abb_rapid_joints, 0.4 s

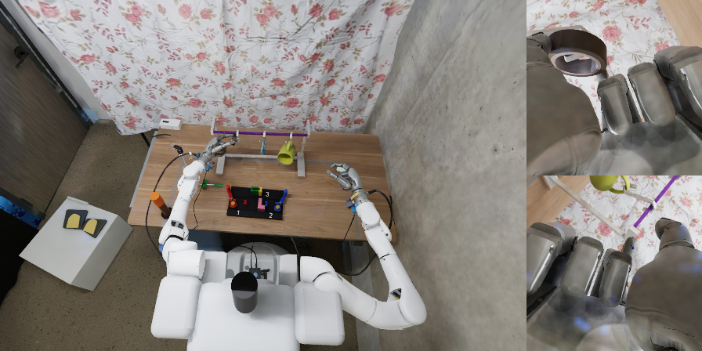R joints -116 -60 45 -126 50 -2 -1, 487 -316 348, 42 86 -29, -82 49 30, 29, tips -62 -142 236, -58 -179 236, -29 -143 139, -8 -144 135, 11 -149 126. L joints 33 28 16 -69 -32 2 -20, 703 156 247, 15 -99 5, 87 11 -48, 57, tips -71 135 222, -72 208 223, -33 154 124, -12 156 120, 8 162 113. Camera -193 -43 1420, 51 2 -86, 5 -100 0
T_ROB_R: MoveAbsJ [-115.5,-60.3,45.1,-125.9,50.0,-2.5,-0.5], vmax, fine, tool0;
T_ROB_R: g_MoveTo 28.7;
T_ROB_R: Set_thumb [-61.9,-141.7,236.1];
T_ROB_R: Set_index [-58.0,-178.8,236.5];
T_ROB_R: Set_middle [-28.9,-142.6,139.0];
T_ROB_R: Set_ring [-8.2,-143.6,134.7];
T_ROB_R: Set_little [11.4,-148.9,126.0];
T_ROB_L: MoveAbsJ [32.5,27.8,16.1,-69.3,-32.2,1.7,-20.4], vmax, fine, tool0;
T_ROB_L: g_MoveTo 57.1;
T_ROB_L: Set_thumb [-70.8,135.2,222.1];
T_ROB_L: Set_index [-72.3,207.9,223.2];
T_ROB_L: Set_middle [-33.0,153.5,123.6];
T_ROB_L: Set_ring [-11.8,156.0,119.8];
T_ROB_L: Set_little [8.1,161.5,112.5];

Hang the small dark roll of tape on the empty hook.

T_ROB_R: g_MoveTo 30.0;
T_ROB_R: Set_thumb [-61.6,-142.4,235.9];
T_ROB_R: Set_ring [-8.3,-143.8,134.5];
T_ROB_L: MoveAbsJ [31.6,24.8,15.2,-66.0,-38.4,7.0,-23.4], vmax, fine, tool0;
T_ROB_L: g_MoveTo 13.5;
T_ROB_L: Set_thumb [-70.9,135.1,222.1];
T_ROB_L: Set_ring [-11.8,155.9,119.8];
